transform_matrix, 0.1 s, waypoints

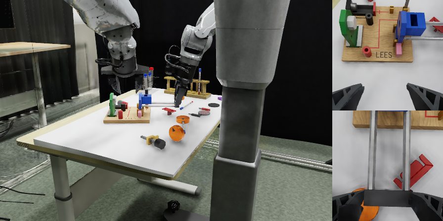R 270 -231 65, 25 14 -96, 45 -89 -1, 53. L 371 -36 144, 22 -44 -87, -89 -46 1, 49. Camera -139 736 389, 41 -85 -32, -90 -43 0
right matrix: 0.856 0.454 0.246 0.270 0.433 -0.891 0.137 -0.231 0.281 -0.011 -0.960 0.065; gripper: 0.053
left matrix: 0.403 -0.889 0.218 0.371 -0.772 -0.458 -0.440 -0.036 0.491 0.009 -0.871 0.144; gripper: 0.049

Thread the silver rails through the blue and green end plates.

right matrix: 0.857 0.452 0.248 0.276 0.432 -0.892 0.133 -0.230 0.281 -0.007 -0.960 0.065; gripper: 0.012
left matrix: 0.403 -0.887 0.226 0.371 -0.768 -0.462 -0.444 -0.036 0.498 0.006 -0.867 0.143; gripper: 0.050
